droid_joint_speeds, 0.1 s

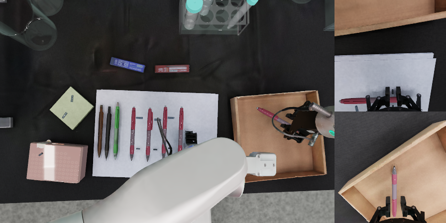R joints 99 48 -130 -82 -125 -48 -39, 438 -328 44, 0 0 -100, -84 55 0, 20. L joints -79 -5 105 -65 -31 60 -52, 387 -85 15, 0 0 -100, -99 12 0, 12. Camera 463 -31 594, 4 -2 -100, -7 -100 2

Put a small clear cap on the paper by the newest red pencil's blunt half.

[0.00, 0.00, 0.00, 0.00, 0.00, 0.00, 0.00, 0.72, -0.07, 0.03, -0.03, -0.08, -0.02, 0.06, -0.03, 0.82]
